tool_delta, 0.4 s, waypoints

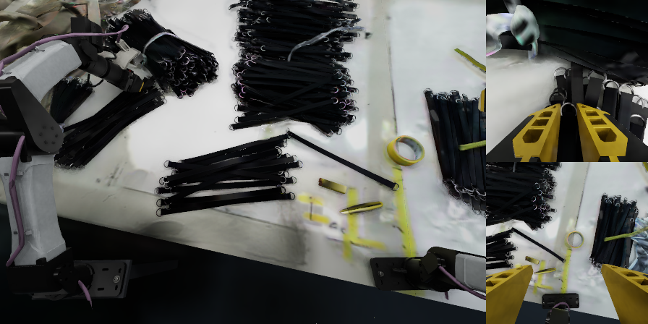R 463 275 231, 0 90 43, 100 0 0, 94. L -368 553 540, 25 88 41, 85 0 -52, 21. Camera 578, 1 91 40, 100 -1 0

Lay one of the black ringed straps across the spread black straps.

L509501478500506500479
